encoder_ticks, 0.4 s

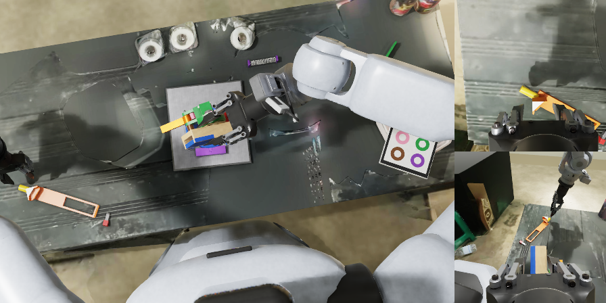R joints 3 35 -55 109 39 -18 -50, 341 6 364, -12 74 -67, 98 18 2, 38. L joints -23 -59 147 -58 -148 38 13, 366 460 87, -24 -2 -97, 9 -100 0, 49. Camera 118 1 1500, 16 -3 -99, -18 -98 0
2077,2450,1417,3284,2491,1844,1483,38,1781,1374,3719,1383,364,2475,2193,49

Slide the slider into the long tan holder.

2071,2452,1428,3279,2489,1835,1482,39,1787,1373,3716,1382,366,2482,2193,47
